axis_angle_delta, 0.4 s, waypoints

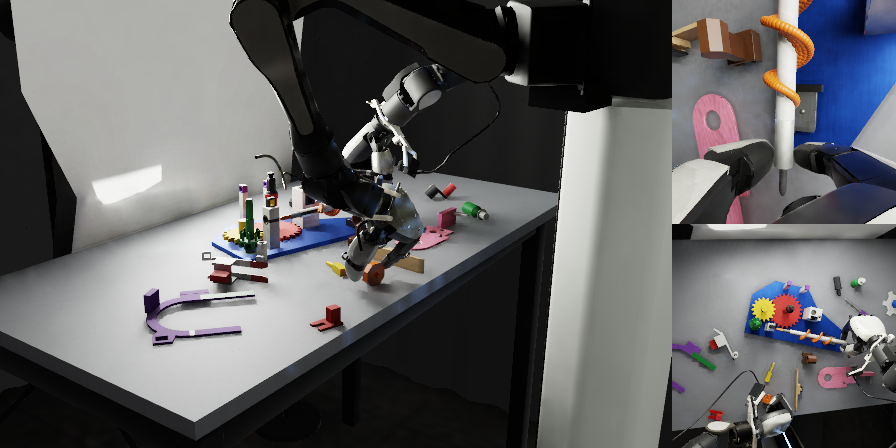R 418 -118 62, -31 30 -90, 92 -14 -37, 13, tips -14 -90 78, -13 -52 83, -23 -74 14, -41 -74 7, -58 -73 -5. L 233 114 29, 29 -4 -95, -16 -99 0, 51, tips 10 -110 80, 12 -35 80, 18 -72 14, 35 -73 4, 53 -71 -3. Camera -527 1046 492, 64 -71 -31, -74 -67 0

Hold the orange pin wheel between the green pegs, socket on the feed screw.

right position: 0.0 0.0 0.0; gripper: 0.0; thumb: 0.0 -0.1 0.0; index: 0.0 0.1 0.0
left position: -0.6 -0.1 -0.1; rotation: -0.37 0.63 0.69 1.4; gripper: 5.7; thumb: 0.0 0.1 0.0; index: 0.0 0.0 0.0
